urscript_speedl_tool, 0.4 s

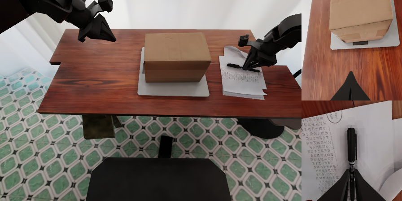R 387 413 395, -19 98 6, 32 0 95, 10. L -131 279 397, 59 79 19, -3 26 -96, 0. Base. Camera 432, -1 87 50, 100 1 0

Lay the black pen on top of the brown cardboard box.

speedl(in_tool([0.002, -0.004, -0.010, 0.03, 0.00, 0.02]), a=5) # right
rq_move(255) # right
speedl(in_tool([0.000, 0.000, 0.000, 0.00, 0.00, 0.00]), a=5) # left
rq_move(255) # left
set_base([0.000, 0.000, 0.000])
